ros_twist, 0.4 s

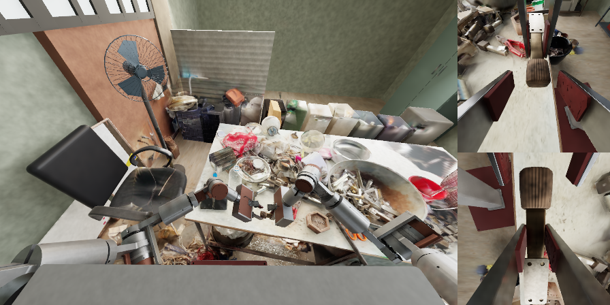R 369 -217 114, 3 18 -98, 99 -16 0, 20. L 383 -156 121, -13 -75 -64, -99 17 1, 51. Base. Camera 62 0 863, 71 0 -70, 1 -100 0

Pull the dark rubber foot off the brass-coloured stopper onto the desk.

right_twist: {linear: {x: -0.001, y: -0.001, z: -0.002}, angular: {x: 0.00, y: 0.01, z: -0.02}}
right_gripper: {position: 0.000}
left_twist: {linear: {x: -0.010, y: -0.030, z: -0.020}, angular: {x: 0.00, y: 0.00, z: 0.00}}
left_gripper: {position: 0.004}
cmd_vel: {linear: {x: 0.000, y: 0.000}, angular: {z: 0.000}}
